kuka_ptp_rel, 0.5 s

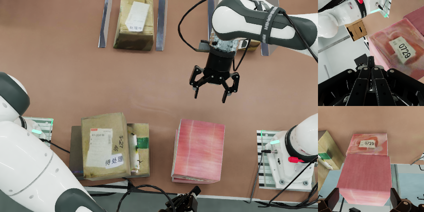R joints 25 -17 23 -142 41 96 34, 92 -172 265, -68 12 -72, -11 -99 -7, 89. L joints -109 24 -19 -108 85 103 -15, -194 -129 274, 68 -66 -32, 8 50 -86, 1. Camera -231 -14 1160, 31 0 -95, 4 -100 1

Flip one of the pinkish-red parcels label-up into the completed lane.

R: PTP_REL {A1 0.19, A2 0.34, A3 0.19, A4 0.01, A5 0.48, A6 0.09, A7 -0.04}
R: GRIP(89.2)
L: PTP_REL {A1 -0.52, A2 0.18, A3 -0.20, A4 -0.23, A5 0.02, A6 -0.71, A7 -1.86}
L: GRIP(0.0)
